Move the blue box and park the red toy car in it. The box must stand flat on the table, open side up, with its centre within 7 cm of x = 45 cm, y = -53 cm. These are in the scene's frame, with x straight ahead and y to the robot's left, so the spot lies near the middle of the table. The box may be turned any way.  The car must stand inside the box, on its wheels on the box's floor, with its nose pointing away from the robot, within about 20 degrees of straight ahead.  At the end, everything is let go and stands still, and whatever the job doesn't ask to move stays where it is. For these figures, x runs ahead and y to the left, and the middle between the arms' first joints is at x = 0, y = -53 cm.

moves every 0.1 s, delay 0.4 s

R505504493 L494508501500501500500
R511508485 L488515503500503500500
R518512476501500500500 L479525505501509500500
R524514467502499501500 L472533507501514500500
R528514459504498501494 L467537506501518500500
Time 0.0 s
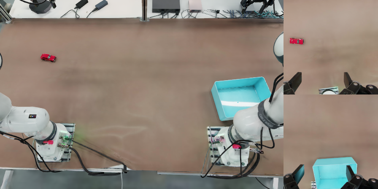C565 R639667442499598481600501502085e629605337 L378648434500600491599499486084e365599325

R528513454504498501494 L466539505502520501500
R527513452504498501492 L466538504502521501500
R525514452504497501500 L466537504502521502500
R525515453505497501500 L466536503502522502500
R525516454505497500500 L466535503503522502500
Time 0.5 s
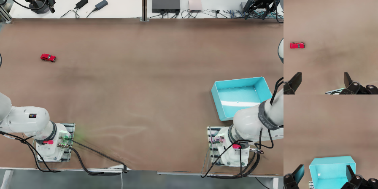C565 R646673436499598481600502502082e630602331 L372657436501600491596497473084e364599325

R525516455505497500500 L466535503503522502500
R525516455504497500500 L466535503502522502500
R526516456504497500494 L466535503502522502500
R526515456504498500494 L466536504502522502500
R526515457505498500492 L466536505502522502500
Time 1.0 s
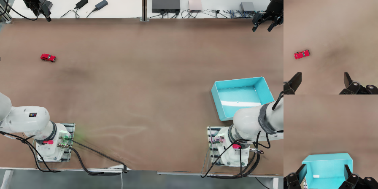C565 R655679422497599484600504503076e630597317 L361671439500600493586497449084e362599325

R526515457505497500500 L467537505502522502500
R525515457505497500500 L467537505501522501500
R525516457505497499500 L468537505501522501500
R524516458505497499500 L468537505501522501500
R524517459505497499500 L468537505502522502500
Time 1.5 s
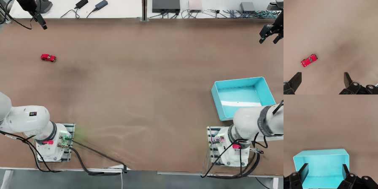C565 R664687409495599486600505504070e630595306 L350685441499600495569498428084e361599326

R523517459505497500495 L469537505502522502500
R524517460505497500495 L469537505502522502500
R523518461505497500495 L469537504501522501500
R523518461505497500500 L469538504501522501500
R522519462505498500500 L470538505501522501500
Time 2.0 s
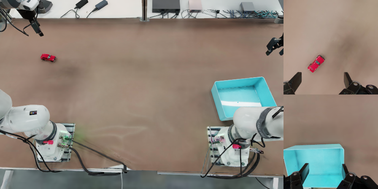C565 R674694396495599489600506506069e630595297 L339699444499600497547498412084e358601331

R522520462505498499500 L472539505501522501500
R521521464505497499500 L474540505501522501500
R520522464505497499500 L475540505501522500500
R519524466505497500500 L476540505501522500500
R518524468505497500500 L477540504501521500500
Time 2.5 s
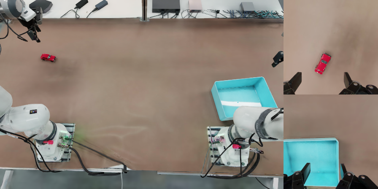C565 R683703383493599492599507507063e630595290 L329713446499600499522499402084e355604336

R512517476504498500500 L484528504501515500500
R509516481504498499500 L489526504501513500500
R508515485503498499500 L492522504501512500500
R508515486503497499500 L493519505501512500500
R508514487503498499500 L494517504501511500500
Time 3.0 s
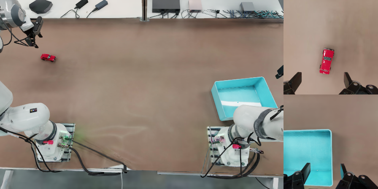C565 R690713372492600495599508508063e630596287 L320728447499600499496499400084e351609343

R507513489502498499500 L494515504501508500500
R506512492 L495513504501506500500
R506511494 L496511504501504500500
R506512495 L497510504501504500500
R507512495 L497509504501503500500
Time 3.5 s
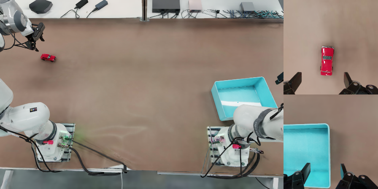C565 R692719367491600498599509509063e631596286 L318736448500600499482499402084e348612347

R507513495 L497509504501503500500
R507511495 L497508504501503500500
R506508496 L497505504
R506505497 L497503504
R505503497 L498500504
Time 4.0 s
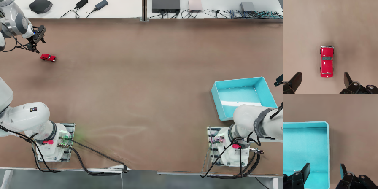C565 R693722366491600499599509509063e631596287 L317741448500600499479499402084e347613349

R505502498 L498499504
R505502497 L498499504
R503502497 L498499504
R502501498 L498499503
L498500503
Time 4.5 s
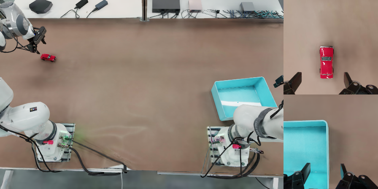C565 R693724365491600499599509510063e632596288 L317743448501600499478499403084e346614350

L498500502
hold
hold
hold
hold
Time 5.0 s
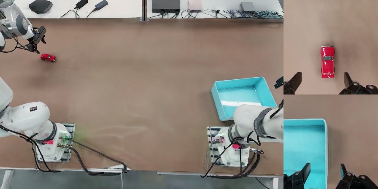C565 R694725364492600499599508511063e632596288 L317742448501600500477500403084e346614350

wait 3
R498509499500500500495 L501507498
R496518497500500500495 L502515497
R494532496500500500490 L502526496
R493541495500500500494 L503535494
R493547496500500501493 L503540494
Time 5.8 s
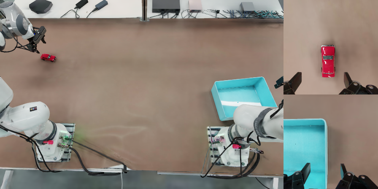C565 R694725364492600499599508511063e632596289 L316743449500600500476500403084e346615351

R493548497 L503542493
R493546500 L502539493
R494543502 L502535494
R495535504 L501528495
R496529504 L500522495
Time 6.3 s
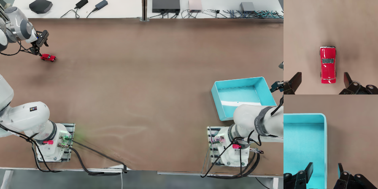C565 R693736363494600499599506512052e635595295 L317752449501600500475500403084e344618354

R497519503 L500513496
R497511503 L499507497
R498504504 L499502498
R498500505 L499500498
R498499505 L499499498
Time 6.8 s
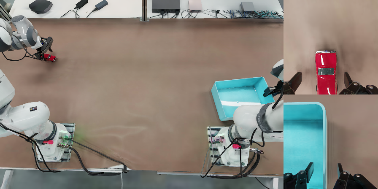C565 R692750362493600498599507512051e640597308 L317765448501600500475500403084e343624359

R498499505 L499499498
R498499505502501501460 L499499498500498501460
R498499505501501501460 L499499498500498501460
R499499503501501500460 L499499498500498501460
R500499502500500500465 L499499498500499501460
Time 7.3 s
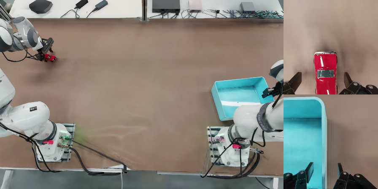C565 R691752362493600498599507512051e640597311 L317766448501600500475500403084e342625360

R500499501500500500481 L499499498500500501460
R500499501500500500489 L500499498500500500460
R500499500500500500495 L500499498500500500460
R500499500500500500495 L500499498500500500460
R500499500500500500495 L500499498
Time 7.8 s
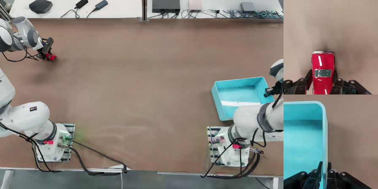C565 R691752363493600499599507511008e640597311 L317766448500600500476500403042e342625360

L500499498
L500499498
L500499498
L500499498
R500492500 L500490498
R500484500 L500481498
R500471500 L500467498
R501460500 L501454497
R501457499 L502452496
R500459497 L503456494
R498469496 L505470494
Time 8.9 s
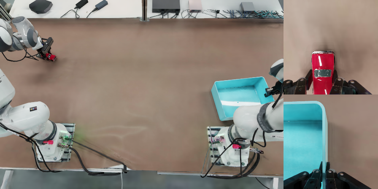C565 R691752363492600499599508512005e640597310 L317765448500600501476501403042e343624359

R497480495 L505484494
R496488495 L506494495
R496492494 L506498496
R496494494 L505498497
R496494494 L505497499
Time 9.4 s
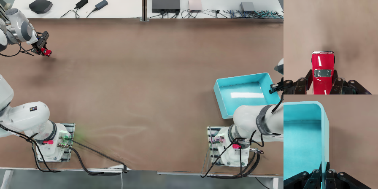C565 R692741364493600500599507512005e637596300 L316751448499600502476501403042e345618353

R496493496 L504496500
R496494497 L504496501
R497495499 L502496502
R497498499 L501496503
R498500499 L500498503
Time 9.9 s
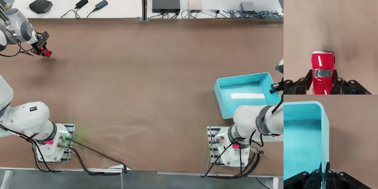C565 R692740363493600499599508512005e637596298 L316751447499600500476500403042e345617353

R499502499 L499500502
R500502500 L500501502
R501502501 L500502502
R502501501 L501502502
R502501501 L501502502
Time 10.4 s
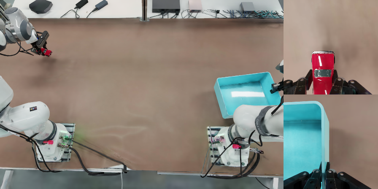C565 R691738363492600500599508511005e635595296 L317750447500600500476500403042e345616352

R502501501 L501502501
R502501501 L500502501
R502501501 L500502501
R502501501 L500502501
R502501501 L500502501
R502501501 L500502501
R502501501 L499502501
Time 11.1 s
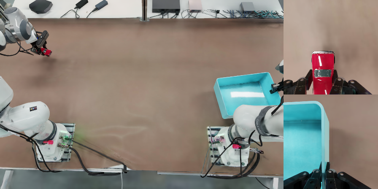C565 R691739363492600499599508511005e635595295 L317750447500600500476500403042e345616352

R502501501
R502501501
R502501501
R502501501
R501501501
R501502501
R493502503 L507499498500499501490
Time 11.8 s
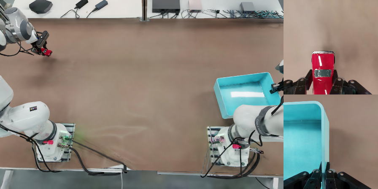C565 R691739363492600500599508511005e635595296 L317750447500600500476500403042e345617353

R485502506 L514499497
R471501510 L526498495500493501490
R459501512 L535498492500488501490
R450501513 L542497489500483501490
R446500513 L544495486500481501490
R445498512 L542492484501480501490
R445495511503500501495 L540491482501479501490
R445493511504501501495 L538490482501479502490
R444492511504501502495 L537491482502479502490
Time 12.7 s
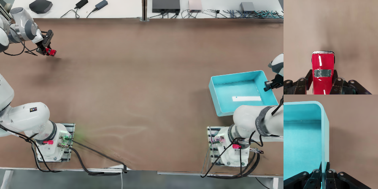C565 R682740367493600497599507511005e634595297 L326751448501600499486499401042e347616353

R444492511504501502495 L537491482502478502490
R443493511504501503495 L536492483502478502490
R443493511504501503495 L536492482502478502490
R444494511504501503495 L536492483502479502490
R444494510503501503495 L536492483502479502490
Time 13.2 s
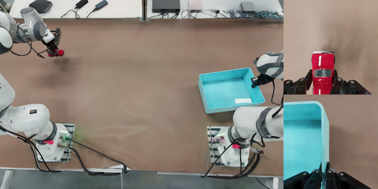C565 R665741373495600496599506511005e632595297 L341751445502600498510498401042e353614351

R445494510503501503495 L536492484502478502490
R446494510503501503495 L535492484502478502490
R447494510503501502495 L535492484502478502490
R448495511503501502495 L535492484502479502490
R448495511503501502495 L534492484503479502490
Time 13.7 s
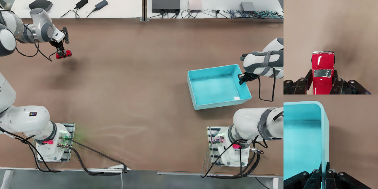C565 R647740379495600496599506512005e629595297 L356750442501600498535497406042e359612349

R449496513502501503495 L534492484503478501490
R450497514502501503495 L534492483503478501490
R450497516501502503495 L534492483502478501490
R450499518501502502495 L534492484502478502490
R450500519 L534492485502479502490
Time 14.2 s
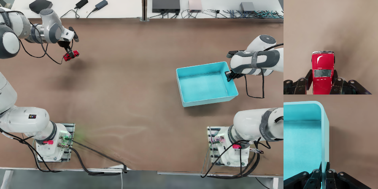C565 R629740384495600498599505512005e627595298 L370749439501600498557497418042e364610347

R450501519 L534492484502479502490
R449502519500501503495 L533492484502479501490
R449502519500501503495 L533492483502478501490
R449501520500501503495 L532492483502478501490
R449501520500502503495 L532492483502478501490
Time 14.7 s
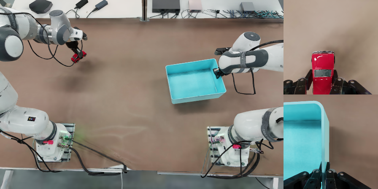C565 R613738389495600499599505512005e625595301 L384748436501600498576498435042e369609346

R449501520500502503495 L533492484502478501490
R449501519500502503495 L533492484501478501490
R449501519500501503495 L533492484501478501490
R449500519 L532492485501479501490
R449500519 L532492486501479501490
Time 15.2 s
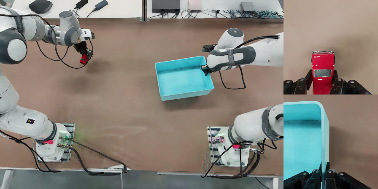C565 R596739394495600499599505512005e622596309 L398748434501600499590499456042e374609344

R450500519 L533491487501479501490
R451500519 L533491489501480501490
R452500519 L533491490501482501490
R452500519 L527492492501487501490
R452499519 L521493493501491501490
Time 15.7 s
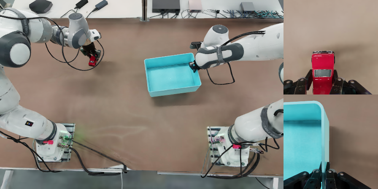C565 R578739400493600500599507512005e618598317 L412747429501600499598499480042e378609343

R452499519 L512494495500494501490
R452500519 L504496496500496501490
R452501518 L500496497500497501490
R452503518 L499497497500497501490
R453507518 L499497497500497501490
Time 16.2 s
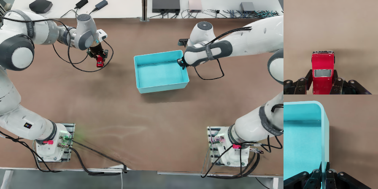C565 R561739406492600500599507512005e613601326 L424746427501600500600499496042e382609341

R456510517 L499497497500497501490
R466509515 L499497497
R474513512 L499497498
R482514510 L499497498
R487514508 L499497499
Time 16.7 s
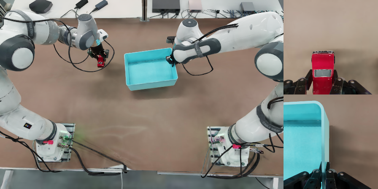C565 R544740411492600500599508511005e608606334 L425746426501600500600499497042e382609341

R489513507 L498497499
R491509507 L498498499
R493507507 L498499499
R494506507 L499501498
R496508506 L499501498
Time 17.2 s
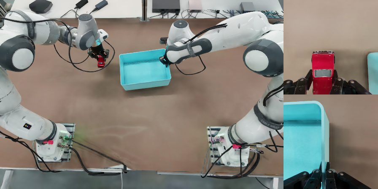C565 R536746414493600498599508511005e603611341 L425745426501600500600499499042e383608341

R497510505 L499502498
R498511505 L499502498
R498509505 L499501499
R498507504
R498504504
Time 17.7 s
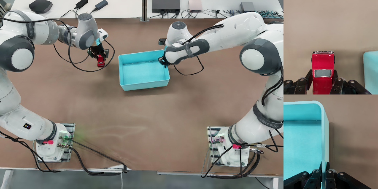C565 R535749414492600498599508511005e602613344 L425745426501600500600499499042e382608340

R498503504
R498502504
R498502504
R498502504
R498502503
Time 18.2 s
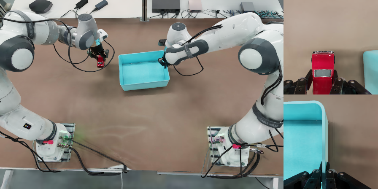C565 R535751415492600498599508511005e602614345 L424745426500600499600500499042e382608340

R498501502
hold
hold
hold
hold
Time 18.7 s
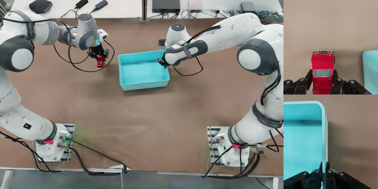C565 R535751415493600499599507512005e601614345 L424745426500600499600500499042e382608340

hold
R501500500500501500533 L505492499
R501500500500501500533 L510483498
R501499500500501500533 L520473496
R502500498499499499521 L528466494
R503501497499498499509 L528467493
R504491497 L534470494
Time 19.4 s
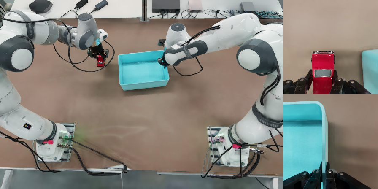C565 R534751416492600500599508511011e601614345 L425744426501600500600499499042e382608339

R505481497 L537474495
R505480497 L530483498
R507467496 L529489499498499502490
R509455494 L529492500498499502490
R510450493 L528494500498499503490
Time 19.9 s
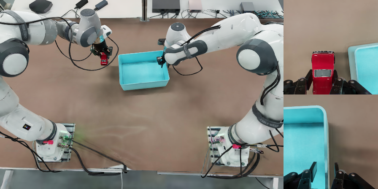C565 R533751417492600500599508510038e601614345 L434734423502600501600498498042e382605334

R515445490 L533497500499499503490
R520445487498499500500 L537500500499499502490
R521454486 L534503502
R529460482497498500500 L536505502498499502490
R535465478497498500500 L538507503498498503490
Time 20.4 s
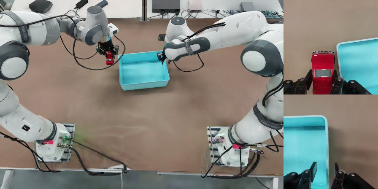C565 R534741418494600501599506510038e602611341 L445728420502600501600498498042e384605333

R534472477497498500500 L534507504498498503490
R539474475498498500500 L538507503498499502490
R544476473498498499500 L542508502498499502490
R536482475 L533507504498499502490
R540484474 L537508503498499502490
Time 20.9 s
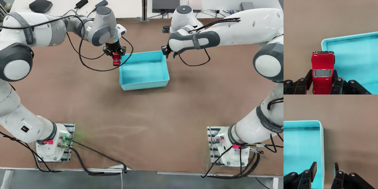C565 R541726418496600501599504510038e607605332 L456727417502600502600498498042e387606333

R543485474498499500500 L540509502498499502490
R550486473 L545512501498498502490
R554485472498499499500 L550515500498498503490
R556484471 L551520500498498503490
R555484470 L550525501499499503490
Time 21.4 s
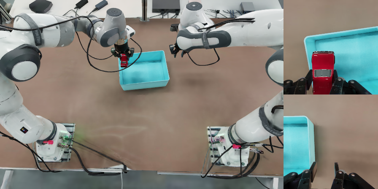C565 R552720415498600501599502510038e612600324 L468727415502600501600498497042e392609336

R547486472499499501500 L546533502
R540488473 L541538503
R526491477 L534544505
R515494480 L529549506
R508496483498498502500 L522552508
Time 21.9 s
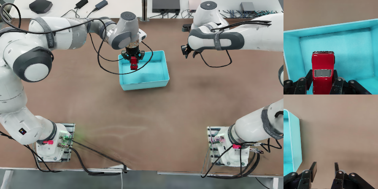C565 R569716411501600501600499510038e617597315 L484731411502600501600498498042e400615339

R505497485498498502500 L517553509
R505498486498498502500 L512542509
R505497488 L509537510
R505496491 L508531509
R503497494 L507528509
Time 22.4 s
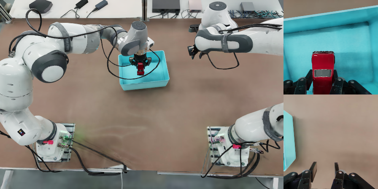C565 R576714408501600501600498510038e620596308 L493744409500600500600500497042e408624343

R500498497 L507527509
L506523508
R498501501 L506522508
R498502502 L506520508
R499502503 L506520509
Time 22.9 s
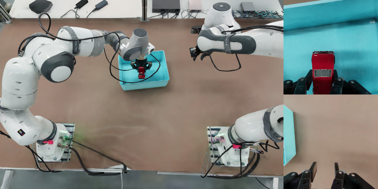C565 R578713404500600500599500511038e621595305 L494755410500600500600500497042e411629346

R499502503 L506520509
R499502503 L506521509
R498502503 L505520508
R498502503 L505517508
R498502503 L505514508
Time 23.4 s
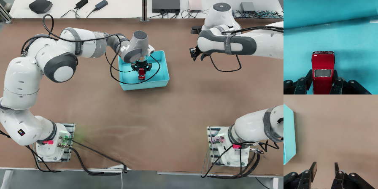C565 R578713404500600500599500511038e621595304 L494759410500600499600500497042e412631347

R498502503 L505511508
R498502503 L505510508
R498501503 L505510508
R498500503 L504510507
R498499503 L503509505
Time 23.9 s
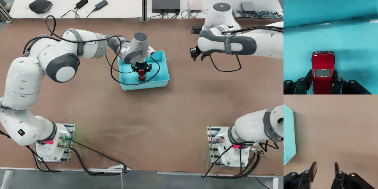C565 R578713404500600500599500511038e621595304 L494762410500600499600500497042e413633348

R499499502 L502505503
hold
L499498500
L499498497
L499499496
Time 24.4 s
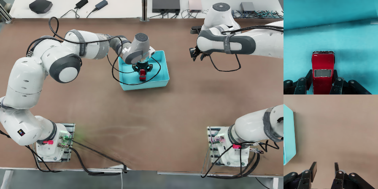C565 R578714404500600500599500511038e621595305 L495765412500600500600500499042e414636349

L498499496
L498499496
L498499497
L498499497
L498499498
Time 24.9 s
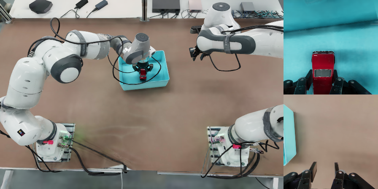C565 R577714405500600500599500511038e621595305 L496765412500600501600500499042e415637349

L498499498
L498498498
L498498499
L498498499
L498498499
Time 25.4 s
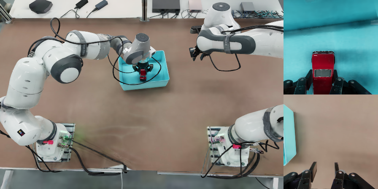C565 R577714405500600500599500511038e621595305 L496765412500600501600500499042e415637349

hold
hold
hold
L500498500500500499526
L500498500500500499526
